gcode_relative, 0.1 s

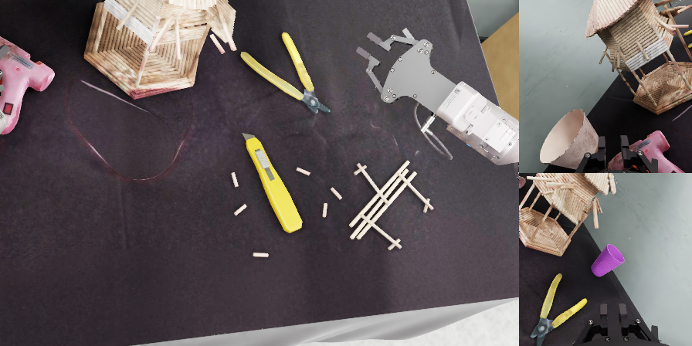R 556 -231 116, 73 65 -20, 59 -45 67, 15. L 541 221 93, 81 -56 -16, -54 -61 -58, 19. Camera 159 184 709, 34 -35 -87, -13 -94 32

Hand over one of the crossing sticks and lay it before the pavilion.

T1 G91 G1 X-6.9 Y-1.0 Z-2.3 A-4.8 B-0.9 C5.4 S13.0
T2 G91 G1 X-7.5 Y-1.7 Z0.1 A3.1 B-1.1 C-3.7 S18.4
